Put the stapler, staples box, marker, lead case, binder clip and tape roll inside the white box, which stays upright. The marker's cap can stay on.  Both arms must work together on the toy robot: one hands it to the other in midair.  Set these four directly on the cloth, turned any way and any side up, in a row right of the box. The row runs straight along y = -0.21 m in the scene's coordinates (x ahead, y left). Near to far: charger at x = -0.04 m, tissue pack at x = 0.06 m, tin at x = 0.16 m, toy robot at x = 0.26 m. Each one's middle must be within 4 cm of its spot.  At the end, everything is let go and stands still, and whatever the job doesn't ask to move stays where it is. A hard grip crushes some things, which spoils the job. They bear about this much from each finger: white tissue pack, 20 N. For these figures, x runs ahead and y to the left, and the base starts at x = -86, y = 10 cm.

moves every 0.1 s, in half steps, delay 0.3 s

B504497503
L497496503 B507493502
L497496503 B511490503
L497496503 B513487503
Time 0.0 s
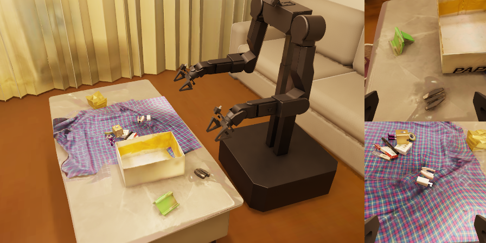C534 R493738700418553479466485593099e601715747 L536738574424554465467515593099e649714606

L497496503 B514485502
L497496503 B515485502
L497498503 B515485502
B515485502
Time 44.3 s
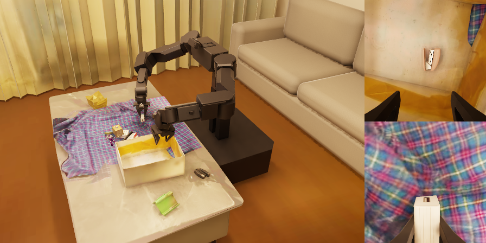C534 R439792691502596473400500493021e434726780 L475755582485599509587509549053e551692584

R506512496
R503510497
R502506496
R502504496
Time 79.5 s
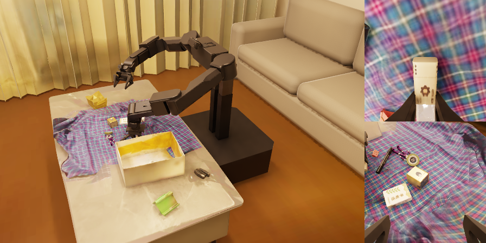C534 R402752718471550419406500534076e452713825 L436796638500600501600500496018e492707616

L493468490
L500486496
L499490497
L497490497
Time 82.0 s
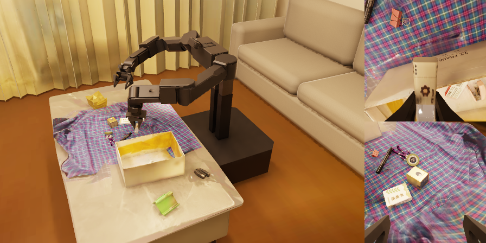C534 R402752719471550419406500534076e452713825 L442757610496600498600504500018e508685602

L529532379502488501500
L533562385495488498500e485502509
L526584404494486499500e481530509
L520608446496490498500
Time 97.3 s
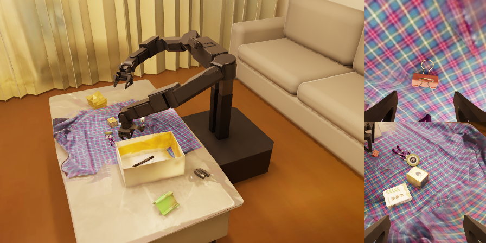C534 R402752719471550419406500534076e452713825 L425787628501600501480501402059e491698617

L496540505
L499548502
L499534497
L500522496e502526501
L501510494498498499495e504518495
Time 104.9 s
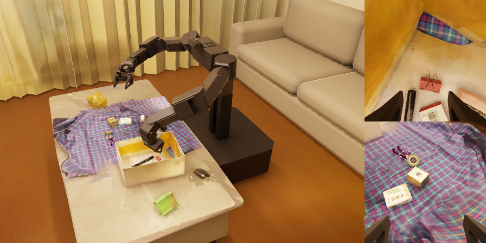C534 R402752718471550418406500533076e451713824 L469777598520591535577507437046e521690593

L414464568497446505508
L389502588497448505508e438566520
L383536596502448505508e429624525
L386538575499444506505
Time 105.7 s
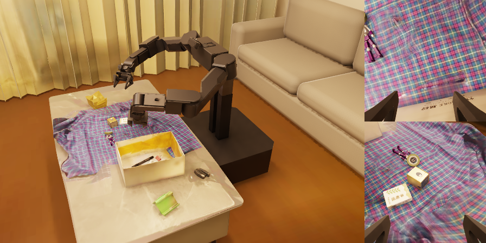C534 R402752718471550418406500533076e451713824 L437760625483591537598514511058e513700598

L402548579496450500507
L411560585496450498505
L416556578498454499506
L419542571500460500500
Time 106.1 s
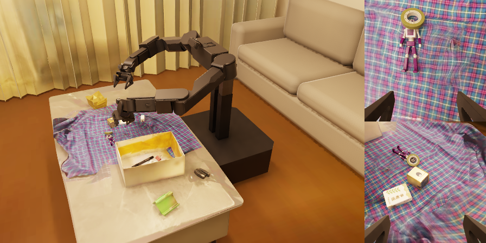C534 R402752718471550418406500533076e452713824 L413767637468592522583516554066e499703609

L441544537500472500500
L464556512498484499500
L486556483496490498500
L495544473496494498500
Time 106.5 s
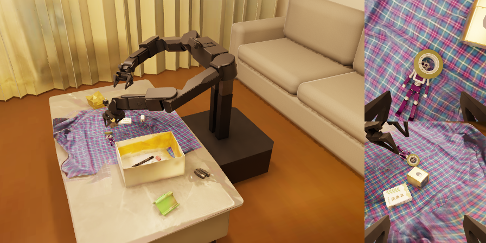C534 R402752718471550419406500534076e452713825 L396777653463592510563517576072e486711625

L501522478495498498500
L502512486495498498500
L503508499
L503508497
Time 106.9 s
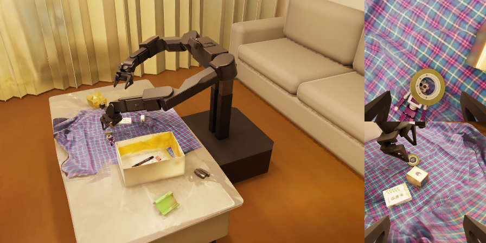C534 R402752719471550419406500534076e452713825 L392784654462592510558516580072e482714633

L504508495
L503508497
L502506496
L501504498
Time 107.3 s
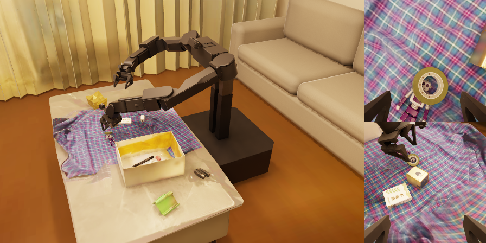C534 R402752719471550419406500534076e452713825 L392784653462592509558516580072e481714634

hold
hold
hold
L500514500
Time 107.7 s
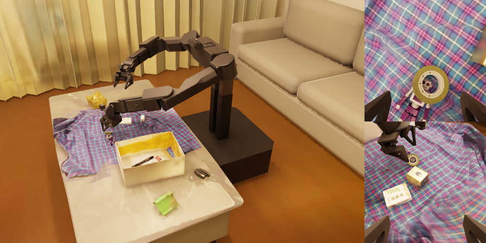C534 R402752719471550419406500534076e452713825 L392785653462592508558517580072e481714634

L500528500
L498542499
L495548498
L494536493
L496522489
L500512487498498499495
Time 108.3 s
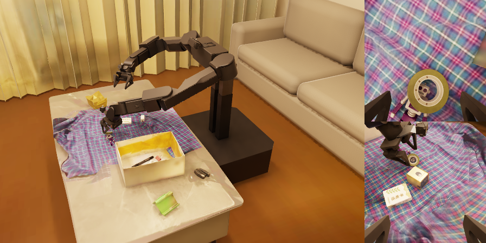C534 R402752719471550419406500534076e452713825 L392790654462592509559517579072e480716637

L501510489498498499495
L500506496500500500490
L500504500500500500490
L500504500500500500490
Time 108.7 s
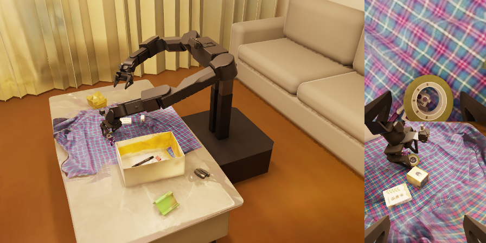C534 R402752718471550419406500534076e452713825 L391794653462592507558517579069e478717643

L500504500500500500490
L500504500501500498490
L500502500500500500490
L499502497500498500490
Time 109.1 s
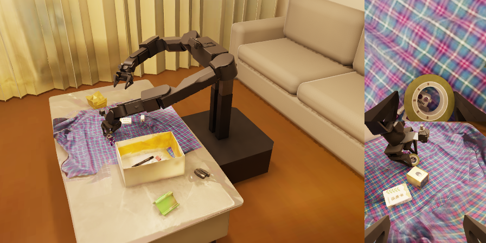C534 R402752718471550419406500534076e452713825 L391794653462592507558517579054e478717643

L502502501500500500490
L501502498500500500495
L501500503502502501495
L502492496500500500495
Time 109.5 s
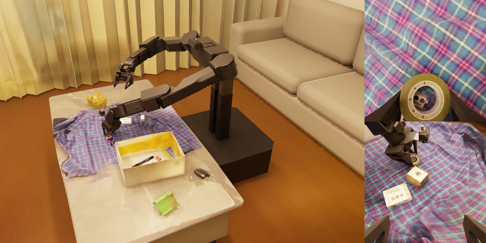C534 R402752718471550419406500534076e452713825 L391795653462592507558517580047e478717644

L502482496500500500505
L498464495
L495450498
L488446501505500504500
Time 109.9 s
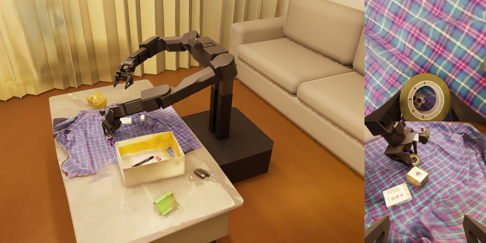C534 R402752718471550419406500534076e452713825 L391795653463593507559517579047e478717643

L485450504504500506500
L488470503
L492482503
L492484499
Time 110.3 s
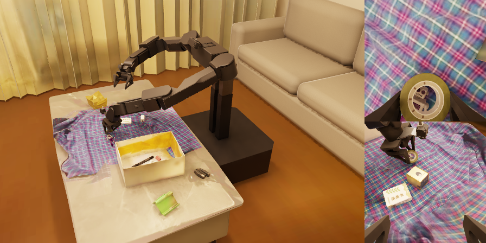C534 R402752718471550419406500534076e452713825 L392790653465593506559517579047e480715638

L492484499
L491484496
L493484497
L494486495
L495492496
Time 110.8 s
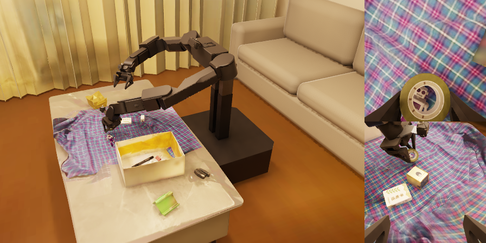C534 R402752718471550419406500534076e452713825 L392789653464593507560517578047e480715638

L496496498
hold
hold
hold
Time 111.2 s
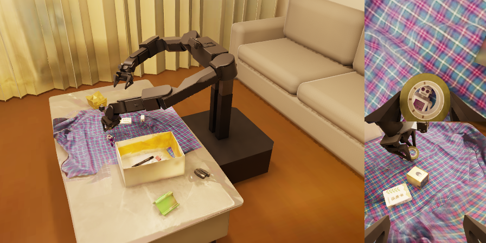C534 R402752718471550419406500534076e452713825 L391787653463593507559517579047e480714637

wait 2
L508496488502500501500
L518488475503500503500
L539472443507500508500
L558460421513502510500
L572450403514504513500
L579446404514506513500
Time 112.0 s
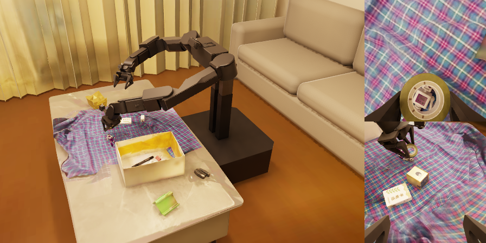C534 R402752719471550419406500534076e452713825 L393784650461592509558517580047e484714631

L580442411516508514500
L576440409516506514500
L574438404513504515500
L575438398513502515500
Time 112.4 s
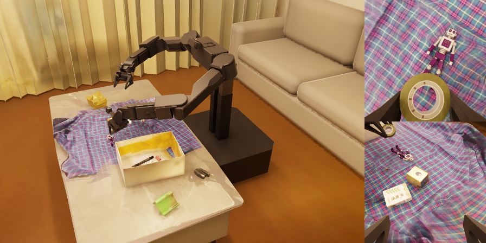C534 R402752719471550419406500534076e452713825 L407774629454587518557513581047e502711608

L574442400514502513500
L571446398512502512500
L558472410508500510500
L549498412507494508500
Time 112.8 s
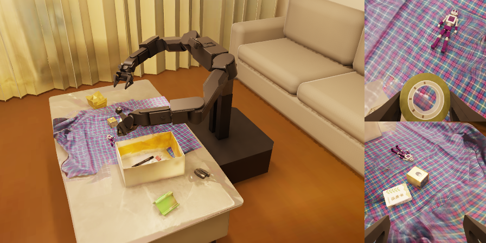C534 R402752719471550419406500534076e452713825 L422761609446579530559510580047e521707594

L535560443
L518606464500496500500
L517648492502498495500
L507654508503500493500
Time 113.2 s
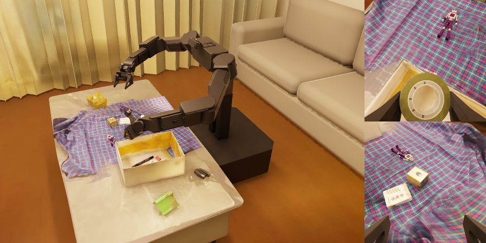C534 R402752718471550419406500534076e452713825 L432754594440571536560510579047e531704589

L501626512501500494500
L506606505502498492500
L513584501499500493500
L513574500497500492500
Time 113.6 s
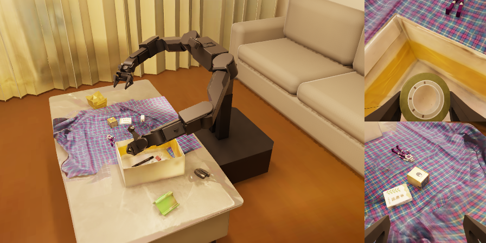C534 R402752718471550418406500533076e451713824 L434776590438569536559511580047e529712591

L512556503499500493500
L511546505499500493500
L510536507498502495500
L512532508498502495500
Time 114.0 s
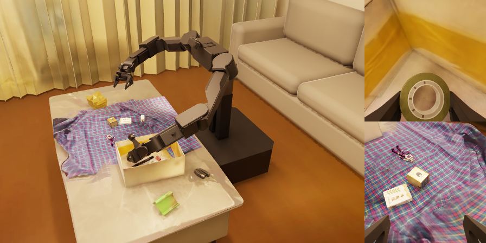C534 R402752718471550418406500533076e451713824 L434787590438569536558510581047e524717594

L511528509499502493514
L511528509501504494514
L508526510500504496510
L508526506496502494500
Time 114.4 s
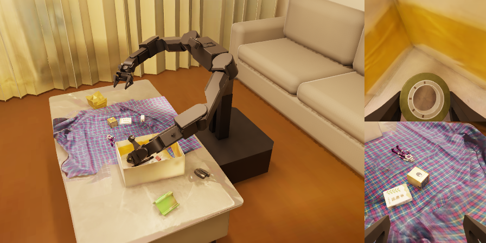C534 R402752718471550418406500533076e451713824 L433789589438570535557510581049e523718595

L507518508
L507512508
L504508506
L500504504
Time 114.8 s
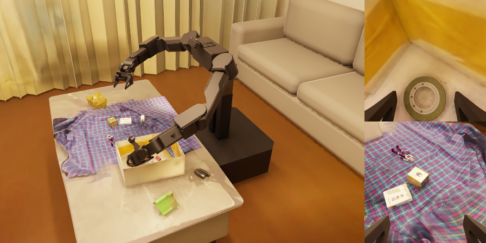C534 R402752718471550418406500533076e451713824 L434791589439571535558510581060e523718595

L501504503
hold
hold
hold
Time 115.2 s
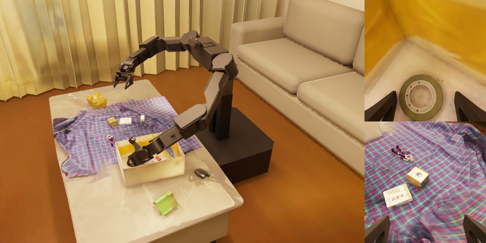C534 R402752718471550418406500533076e451713824 L435792590440571536558509581060e523718595

hold
L499486502
L501468503
L498416504
L502378490
L494338484499498511500
L490326493501498512500
L486356511498502510500
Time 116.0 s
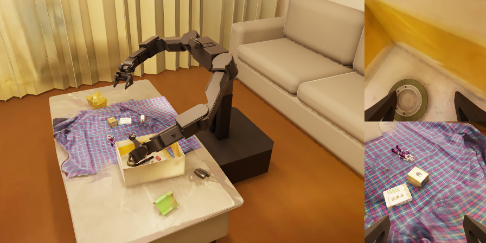C534 R402752718471550418406500533076e451713824 L437787593444574537560506580060e526716593

L480384519494504508500
L461438557494504504500
L443480577488506503500
L430518615488514501495
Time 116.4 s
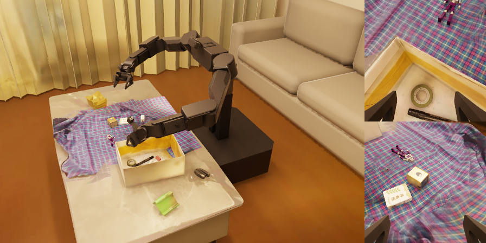C534 R402752718471550418406500533076e451713824 L436761594443574535559508580060e533707589

L419538632486514498495
L425550633486512496493
L431556627486512496500
L430556618485510493495
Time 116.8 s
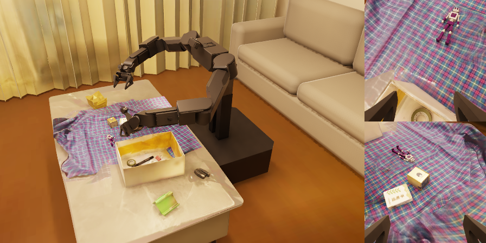C534 R402752718472550418406500533076e451713824 L424759608443577529561516578057e526707592

L426554613485508493500
L429552597485506495500
L435552584486504496500
L451558544491498496500
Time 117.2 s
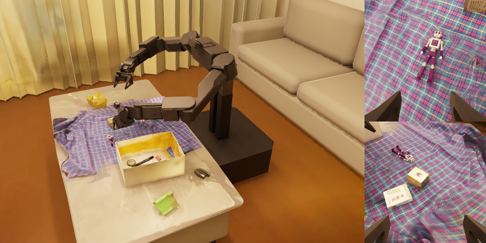C534 R402752718471550418406500533076e451713824 L409769634448582525568522570050e507712604

L461564513495496496500
L479556484497494497500
L488542468497490497500
L493518477498494499500
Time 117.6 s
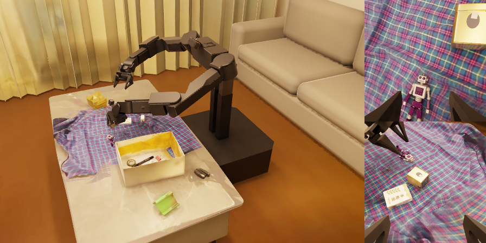C534 R402752718471550418406500533076e451713824 L397779654451584522573526564049e491714620

L496508485
L499502493
L498502495
L498502495
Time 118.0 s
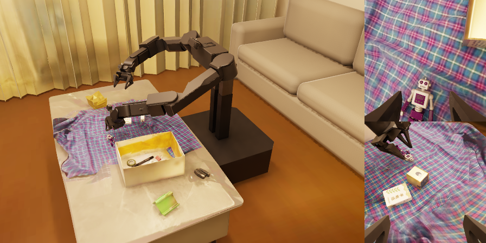C534 R402752719471550419406500534076e452713825 L395785651451585520571526565049e488716624

L498502495
L498502495
L498502495
L499502497
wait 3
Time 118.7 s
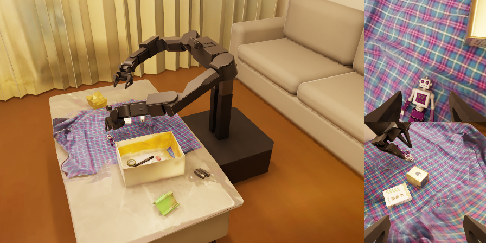C534 R402752719471550419406500534076e452713825 L395786651451585519571526566049e487716625

L496512500
L490526502
L488540501
L489548499
L493540492
L497528488
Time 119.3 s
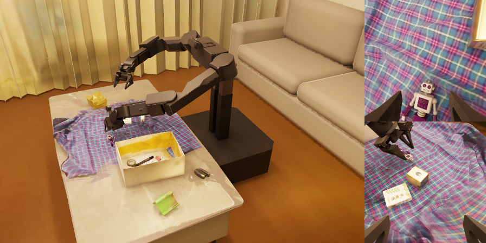C534 R402752718471550419406500534076e452713825 L393788651450584520571527565049e486717627

L498518486499496497495
L501514489499498497495
L500510496498500499492
L501508498500500500492
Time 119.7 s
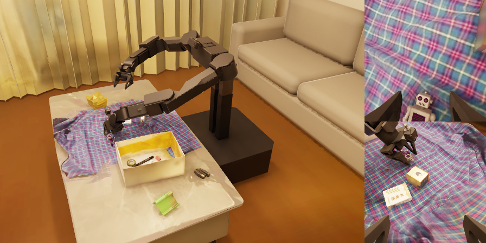C534 R402752718471550419406500534076e452713825 L391794652451585520571526565048e483718634

L502508496500498500492
L502506495498498499492
L503506497500500500492
L501506498500500500492
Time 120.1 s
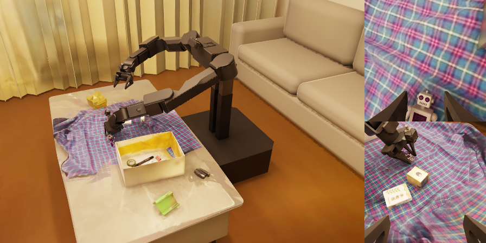C534 R402752718471550419406500534076e452713825 L391794651451585520571526566037e482718635

L502506496500500500492
L502504496500500500492
L502504496500500500492
L501504498500500500495
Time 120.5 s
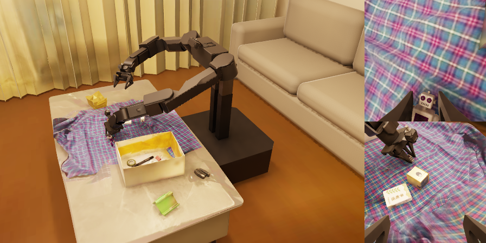C534 R402752718471550419406500534076e452713825 L391795651451585520571526566025e482718635

L502504501500500500495
L501494498500500500506
L502484501
L500466500
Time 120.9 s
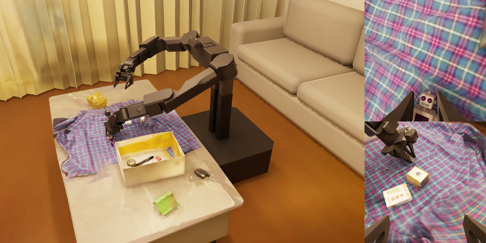C534 R402752718471550419406500534076e452713825 L391795651451585520571526566024e482718635

L496448498
L491448500
L483444503504500506500
L485458504504500506500
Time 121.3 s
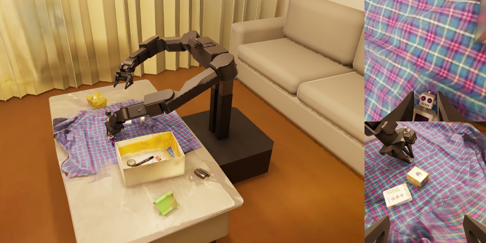C534 R402752718471550419406500534076e452713825 L393795651453587518572525565024e483718633

L488468503504500506500
L490474498
L487476499
L487476499
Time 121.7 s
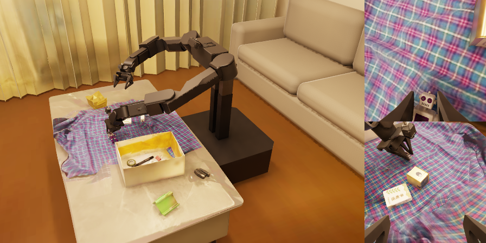C534 R402752718471550419406500534076e452713825 L393790651453586519572525565024e484717631

L489476499
L490480498
L494488499
hold
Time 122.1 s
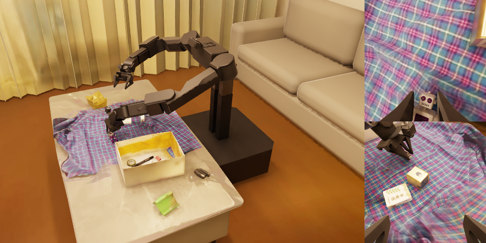C534 R402752718471550419406500534076e452713825 L393789651453586519572525565024e484716630

hold
hold
L502486501
L505472502
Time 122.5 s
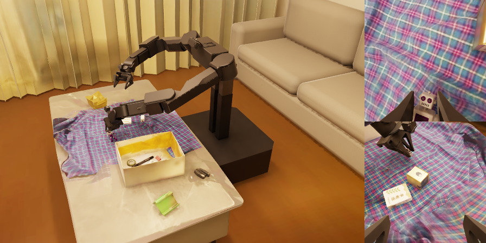C534 R402752718471550419406500534076e452713825 L392787651451585519571526565024e484715629

R507500494493500497500 L514432508506500501500
R514498489485502495500 L520404518511500501500
R534496478469502486500 L530384536534500502500
R553490467456502482500 L540382556557500500500
R567488458446504478500 L547408552564498499500
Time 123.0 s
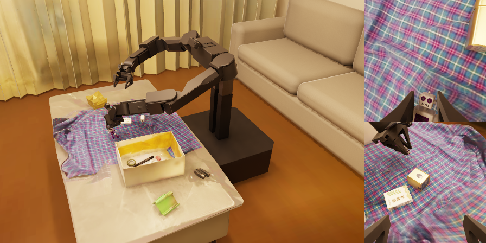C534 R402752718471548417406502534076e452714825 L394779651453586521570522568024e488714624

R578486450439502474500 L547432550568494496500
R585486444436500475500 L555454554568494491500
R586486436435500473500 L554450555568496491500
R585486440435500473500 L551438556569498494500
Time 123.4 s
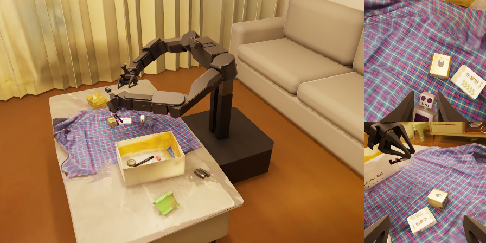C534 R411749713471520407410526534076e455720826 L401754660452570552567491574024e497714613

R581482443435500473500 L550438554568496496500
R570482442441500475500 L551446552566496495500
R561478440445500477500 L553448553562496493500
R533470438461500484500 L543456546551498495500
